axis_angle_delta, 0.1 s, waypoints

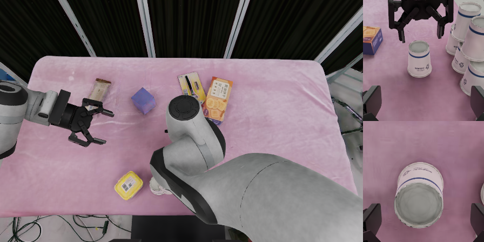R 431 -23 112, 0 0 -100, -100 -4 0, 85. L 460 219 216, -13 -86 -50, -99 15 0, 85. Camera 233 -16 863, 37 0 -93, 1 -100 1

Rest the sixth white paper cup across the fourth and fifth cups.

right position: 0.8 0.2 -1.4; rotation: -0.03 -0.11 -0.99 1.1; gripper: 8.5
left position: 0.0 0.0 0.0; rotation: 0.67 0.69 0.27 0.3; gripper: 8.5
